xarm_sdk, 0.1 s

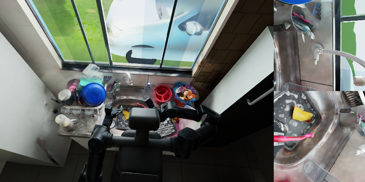R 336 -43 272, 53 38 -76, 67 -74 9, 12. L 363 219 285, 96 -16 -24, -16 -99 1, 107. Camera -182 21 1385, 53 2 -85, 7 -100 1
right.set_servo_cartesian([336.4, -43.4, 271.9, 173.0, -39.9, 46.5])
right.set_gripper_position(94)
left.set_servo_cartesian([363.1, 218.8, 284.9, 176.8, -76.3, -6.3])
left.set_gripper_position(850)

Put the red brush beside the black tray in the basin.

right.set_servo_cartesian([325.4, -17.3, 243.5, 175.0, -41.2, 39.6])
right.set_gripper_position(0)
